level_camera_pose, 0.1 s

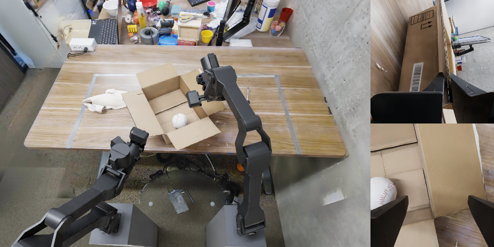R 93 684 536, -8 94 35, 96 -2 26, 68. L -167 713 394, 24 26 93, 33 -93 18, 3. Camera 854, 0 85 53, 100 0 0
R523671384492594535596498526068 L458678348524526593533407518003

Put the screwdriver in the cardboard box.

R539672388497592538599498512066 L458678348524526593533407518000
